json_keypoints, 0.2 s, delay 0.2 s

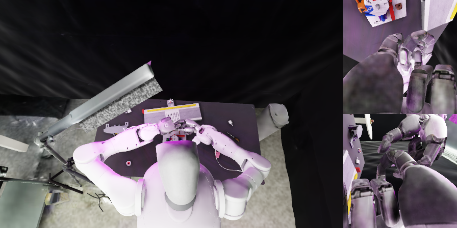R 406 18 175, -26 97 -2, -78 -20 59, 18, tips -42 -82 196, -42 -110 197, -26 -79 97, -5 -80 91, 14 -85 82. L 406 22 181, 33 -29 -90, 51 -74 43, 38, tips -45 79 194, -45 128 195, -22 83 95, -3 85 90, 15 90 78. Camera 7 29 1301, 40 1 -91, 1 -100 -1
{"right": {"points": [437.6, -97.4, 177.3, 421.3, 22.2, 163.5, 391.4, 14.6, 186.2], "thumb": [-42.0, -81.8, 196.2], "index": [-42.0, -109.6, 196.9], "middle": [-25.5, -78.7, 97.0], "ring": [-4.5, -80.4, 90.8], "little": [14.0, -84.7, 81.8]}, "left": {"points": [366.6, 57.4, 288.7, 421.1, 0.7, 193.6, 391.5, 43.4, 168.6], "thumb": [-44.6, 78.9, 193.9], "index": [-44.6, 128.1, 194.8], "middle": [-22.2, 83.2, 95.4], "ring": [-3.1, 85.0, 89.7], "little": [15.4, 89.9, 78.1]}}

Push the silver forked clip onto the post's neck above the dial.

{"right": {"points": [437.4, -97.5, 176.9, 414.0, 20.3, 168.6, 398.4, 16.4, 180.4], "index": [-41.9, -109.5, 196.9]}, "left": {"points": [367.4, 57.3, 285.2, 412.2, 13.8, 182.2, 401.9, 28.5, 173.5], "thumb": [-39.9, 88.7, 190.5], "index": [-40.3, 115.7, 191.7], "middle": [-22.2, 83.3, 95.3]}}
